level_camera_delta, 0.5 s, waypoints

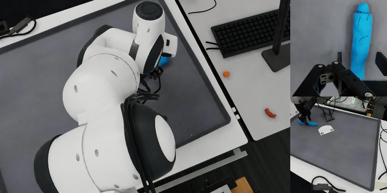R 5 979 445, -2 100 -2, -59 0 81, 61. Camera 1006, 0 94 33, 100 0 0

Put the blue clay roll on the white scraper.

R506510508502498498501
